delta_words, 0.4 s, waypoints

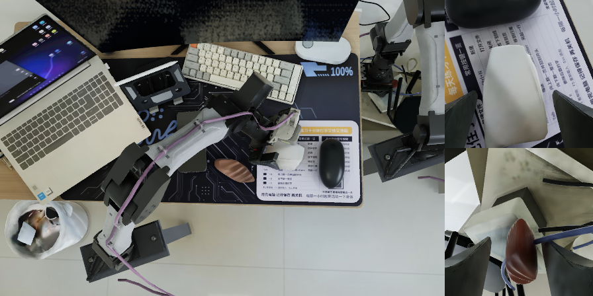R 388 1285 382, -5 96 -26, 1 26 96, 56. L 42 947 125, 74 51 -44, -37 -23 -90, 86. Camera 1724, -11 98 14, 99 12 0

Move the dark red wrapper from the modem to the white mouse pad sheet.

R right 3 down 1 away 5 tipright 1 close 1 L left 3 down 8 near 2 tipnear 1 ccw 1 tipleft 2 close 1
